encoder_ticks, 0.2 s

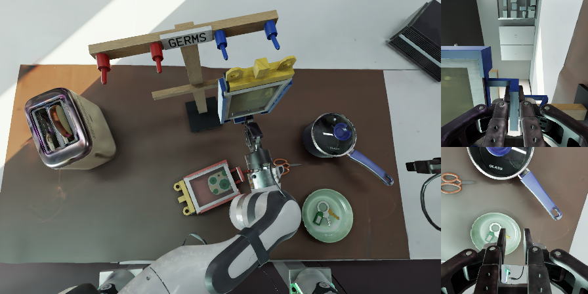R joints 9 -13 -17 -108 -4 97 -10, 491 -481 324, 0 0 -100, 8 -100 0, 23. L joints -47 38 -13 -89 111 104 -38, 651 -91 206, 97 23 2, 1 1 -100, 12. Camera 470 4 763, 15 -2 -99, 0 -100 2
2152,1900,1856,817,2001,3146,1933,23,1512,2482,1902,1038,3311,3231,1613,12

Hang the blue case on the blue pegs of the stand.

2152,1900,1856,817,2001,3146,1933,24,1522,2486,1907,1042,3323,3248,1608,0
